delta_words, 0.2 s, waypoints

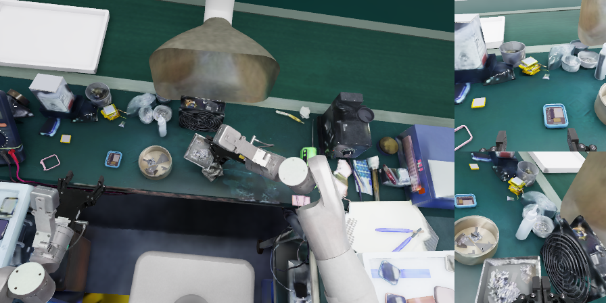R 35 730 315, -71 49 50, 42 -27 86, 2. L -270 778 216, 12 34 93, 99 0 -13, 70. Camera 847, 10 93 36, 99 -11 0

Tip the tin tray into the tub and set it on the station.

R left 15 down 1 away 4 tipaway 1 ccw 2 close 2 L right 0 open 1
